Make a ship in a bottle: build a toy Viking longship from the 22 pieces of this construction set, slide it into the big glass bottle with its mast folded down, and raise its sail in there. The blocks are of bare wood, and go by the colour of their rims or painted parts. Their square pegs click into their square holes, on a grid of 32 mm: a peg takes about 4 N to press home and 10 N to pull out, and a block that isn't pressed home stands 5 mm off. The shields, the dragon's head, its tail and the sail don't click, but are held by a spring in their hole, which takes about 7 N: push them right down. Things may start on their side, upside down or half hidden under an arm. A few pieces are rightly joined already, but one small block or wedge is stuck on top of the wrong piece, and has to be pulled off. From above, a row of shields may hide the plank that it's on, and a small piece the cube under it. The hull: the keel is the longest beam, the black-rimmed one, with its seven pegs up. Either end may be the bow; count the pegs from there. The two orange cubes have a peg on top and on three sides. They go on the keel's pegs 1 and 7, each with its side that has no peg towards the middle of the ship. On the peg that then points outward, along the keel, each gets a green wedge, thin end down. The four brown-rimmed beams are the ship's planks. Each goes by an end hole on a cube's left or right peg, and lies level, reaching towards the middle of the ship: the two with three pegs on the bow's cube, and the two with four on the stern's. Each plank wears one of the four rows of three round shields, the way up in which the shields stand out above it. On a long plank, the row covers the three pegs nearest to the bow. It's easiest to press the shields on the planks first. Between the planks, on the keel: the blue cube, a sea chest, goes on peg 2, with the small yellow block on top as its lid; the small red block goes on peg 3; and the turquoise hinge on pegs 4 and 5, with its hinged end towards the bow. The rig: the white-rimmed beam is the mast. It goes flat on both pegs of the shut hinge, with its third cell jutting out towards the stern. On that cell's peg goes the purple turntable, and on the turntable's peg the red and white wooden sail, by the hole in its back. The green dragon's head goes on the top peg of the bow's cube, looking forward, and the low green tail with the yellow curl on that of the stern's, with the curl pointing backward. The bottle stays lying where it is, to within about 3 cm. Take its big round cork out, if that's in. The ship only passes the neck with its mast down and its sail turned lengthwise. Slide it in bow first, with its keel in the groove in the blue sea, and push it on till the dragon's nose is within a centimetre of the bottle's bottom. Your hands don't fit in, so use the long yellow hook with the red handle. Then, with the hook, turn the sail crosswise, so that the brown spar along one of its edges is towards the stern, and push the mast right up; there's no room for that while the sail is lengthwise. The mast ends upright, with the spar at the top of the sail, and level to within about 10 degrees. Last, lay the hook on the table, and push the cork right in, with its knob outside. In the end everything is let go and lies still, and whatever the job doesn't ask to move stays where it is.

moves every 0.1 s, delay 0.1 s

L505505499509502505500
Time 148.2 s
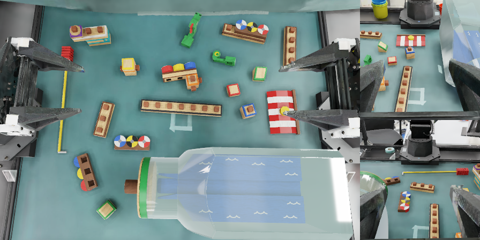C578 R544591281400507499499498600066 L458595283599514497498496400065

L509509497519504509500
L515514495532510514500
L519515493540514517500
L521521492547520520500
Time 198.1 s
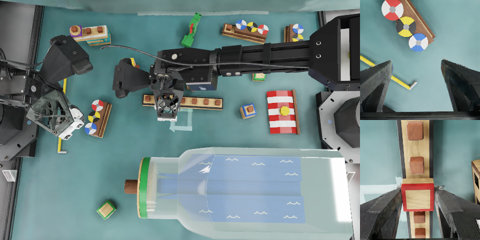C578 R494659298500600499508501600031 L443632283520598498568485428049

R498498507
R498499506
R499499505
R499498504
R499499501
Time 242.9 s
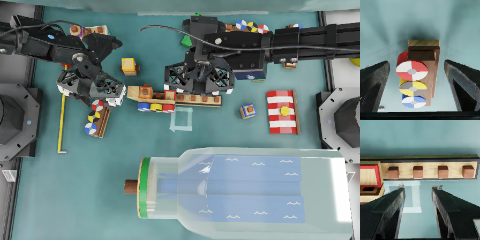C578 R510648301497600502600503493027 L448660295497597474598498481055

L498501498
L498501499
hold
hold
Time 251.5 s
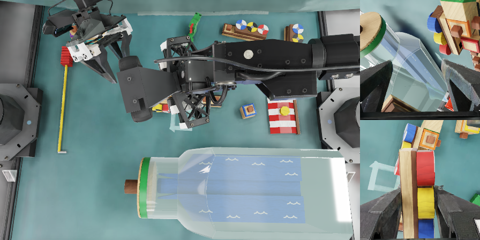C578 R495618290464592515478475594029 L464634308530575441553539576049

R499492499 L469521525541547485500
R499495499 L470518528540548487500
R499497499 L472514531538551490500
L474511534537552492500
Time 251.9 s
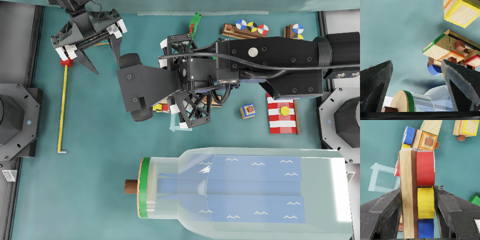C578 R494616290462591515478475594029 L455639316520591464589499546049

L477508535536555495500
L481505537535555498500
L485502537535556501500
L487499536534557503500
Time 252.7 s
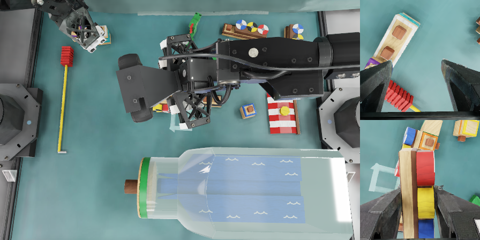C578 R494615289462591515477475594029 L446640339514596524558512420049

R487495530494509497490 L509491520530557514500
R484502542491512495490 L511491515530557515500
R482526552489514495490 L516492508529557517500
R482547554487514495490 L518492503529557517500
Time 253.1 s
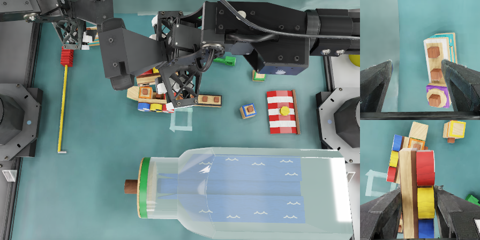C578 R489612301465593510488485598029 L449637345524585546482551416049

R487567548489513495490 L520495495528557518500
R491573542490512497490 L521497490528557518500
R496570532492509498490 L522500482528557518500
R502568524493508497490 L521503475528557517500
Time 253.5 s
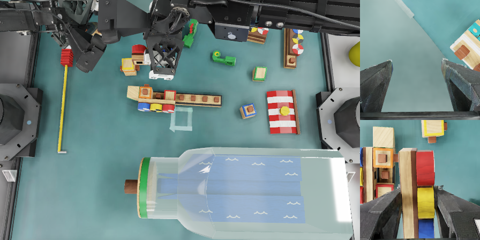C578 R484630315467594505501495600029 L453636344538576552431561461049

R504558511496505497490 L521506467527558517500
R505550503497503497490 L519508461527559517500
R506542494498502496490 L514512454527559516500
R507536491498501495490 L510514449526559515500
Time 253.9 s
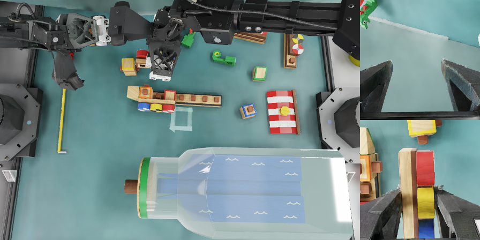C578 R484647319468595502506500600029 L459638332559569541421541545049

R506532489499501495490 L505517444525559513500
R506531488499501495490 L500520440524559512500
R506524492499501496490 L496521442521555509500
R506517495499501496490 L492521445518550507500
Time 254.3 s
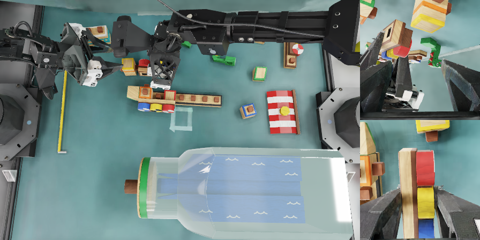C578 R484653316471596502507500600029 L460642318570569520461514591049

R506513497499501497490 L496520460511534505500
R506512499499501497490 L500520473506520503500
R506512498 L505517484502510502500
R506512498 L507515489499506501500
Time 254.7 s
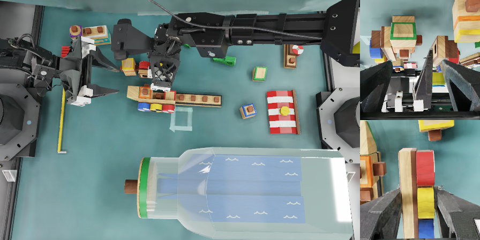C578 R484654316471596502507500600029 L460646307572569504496498600049

R505509498 L507513491498504501500
R502505499 L509510493499504500500
R501503499 L507507494499504500500
L504505495499503500500
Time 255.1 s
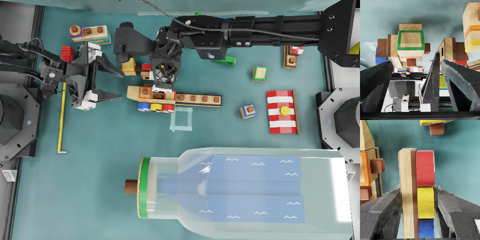C578 R486656316473596502507500600029 L462649305572569502499499600049

L502503496
L502503496501503500500
L502503497501503500500
L501503496500503501500
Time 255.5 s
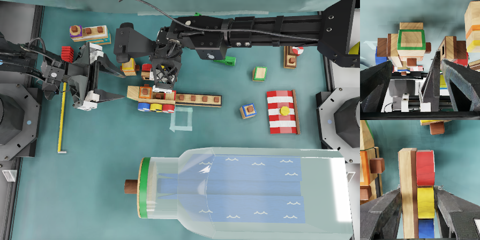C578 R486657316474596502507500600029 L463649305572569501499499600049

L500503496
L501501498
hold
hold
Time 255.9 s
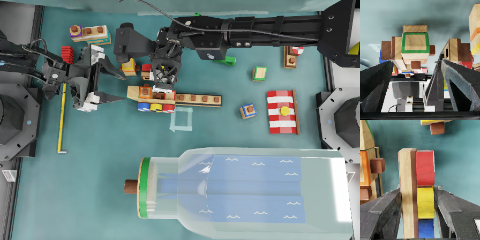C578 R486657315474596502507500600029 L463650304572570500501499600049

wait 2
L508510499
L517519498500501501500
L518520497
L516515497
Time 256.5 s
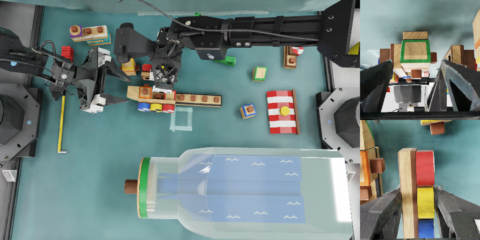C578 R486657315474596502507500600029 L466654304571570499503499600049

L510508499
L505504500
hold
hold
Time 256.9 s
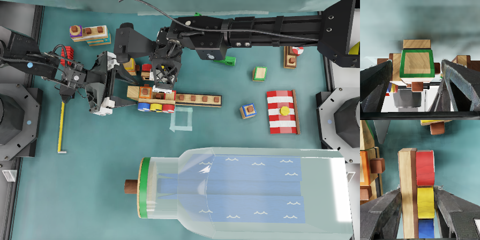C578 R486657315474596502507500600029 L470658303571570499502500600049

hold
hold
hold
hold
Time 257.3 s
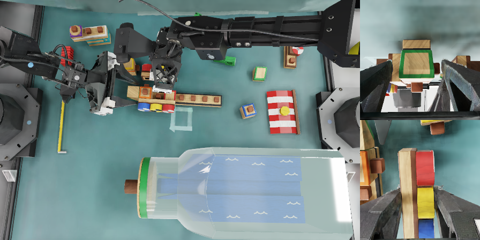C578 R486657315474596502507500600029 L470658303571570499502500600049

L500499500501500500460
L499499499500500500460
L499499500500500500464
L499499500500500500471
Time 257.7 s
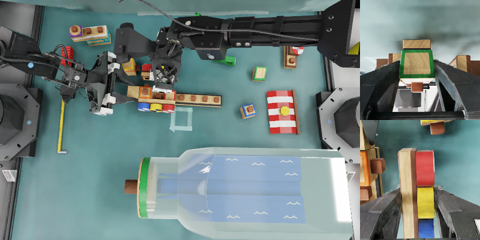C578 R486657315474596502507500600029 L470658303571570499502499600030

L499499500500500500471
L500499500500500500471
hold
hold
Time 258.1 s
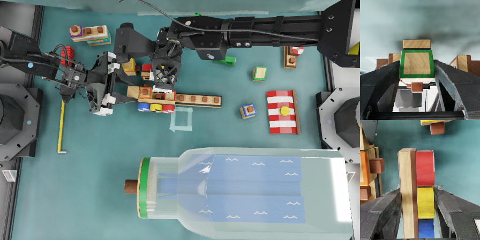C578 R486657315474596502507500600029 L470658303571570499502499600030

hold
hold
R500501495499500501490
R500500491498500502490
R499499489
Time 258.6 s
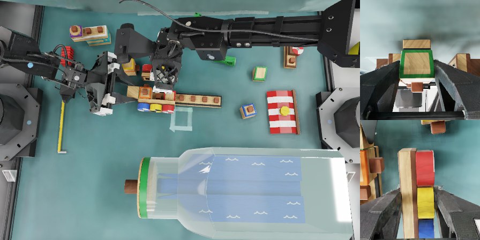C578 R486657315474596501508501600029 L470657303571570499503499600030

R498497490
R498494494
R498494497
R498493499
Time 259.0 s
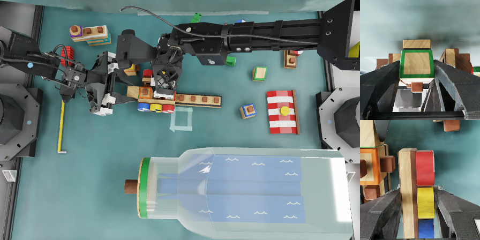C578 R486659312474596500507502600029 L470657303571570499502499600030

R498493499
R498493499
R498493500
R498493500
R498493499
R499494500
R499496500
R500498500
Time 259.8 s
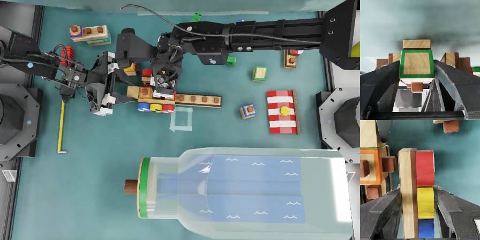C578 R486657312472596500507502600029 L470657303571570499502499600030

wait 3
R499499499
R498498499500501501490
R497498499
hold
